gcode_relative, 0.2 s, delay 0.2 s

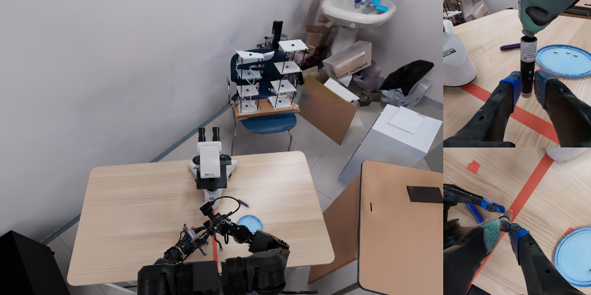R 265 0 134, 33 23 -91, 54 -84 -1, 11. L 263 11 80, 54 -84 0, -84 -54 0, 12. Camera -114 -37 1285, 56 -3 -83, -9 -100 -2

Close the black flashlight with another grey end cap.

T1 G91 G1 X2.2 Y0.7 Z-1.4 A0.2 B-0.5 C0.1 S0.0
T2 G91 G1 X0.0 Y0.0 Z0.0 A0.0 B0.0 C0.0 S0.0
